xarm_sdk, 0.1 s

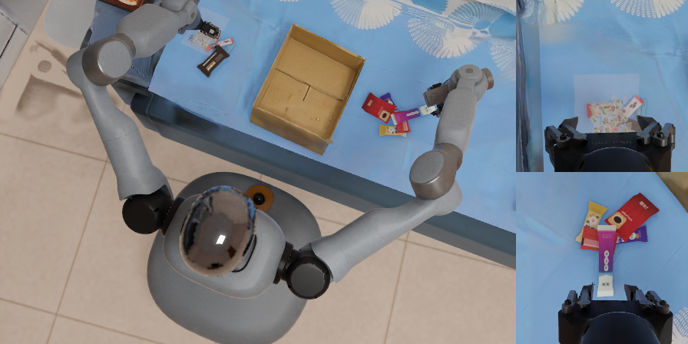R 639 -400 83, 11 6 -99, 75 64 12, 49. L 606 350 79, 28 -7 -96, -7 -100 5, 91. Camera -54 -100 1737, 17 7 -98, 38 -93 0
right.set_servo_cartesian([638.9, -400.0, 83.4, 173.1, 1.3, 130.3])
right.set_gripper_position(405)
left.set_servo_cartesian([606.3, 349.9, 79.5, 176.9, -16.3, -3.3])
left.set_gripper_position(758)

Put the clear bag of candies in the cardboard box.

right.set_servo_cartesian([638.8, -400.0, 83.4, 173.1, 1.4, 130.4])
right.set_gripper_position(397)
left.set_servo_cartesian([607.8, 302.1, 121.2, 179.6, -18.1, -17.7])
left.set_gripper_position(706)
